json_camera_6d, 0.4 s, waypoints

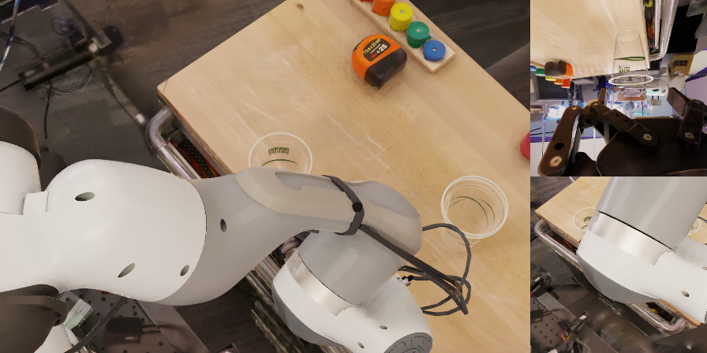R 51 26 1191, -28 -48 83, -95 27 -16, 87. Camera 1231, 0 -43 -90
{"arm": {"position": [0.051, 0.026, 1.191], "rotation": [0.153, 0.832, 0.533, -0.949, 0.274, -0.156], "gripper": 0.087}}

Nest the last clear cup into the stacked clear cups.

{"arm": {"position": [0.043, 0.013, 1.187], "rotation": [0.161, 0.800, 0.578, -0.945, 0.294, -0.143], "gripper": 0.087}}
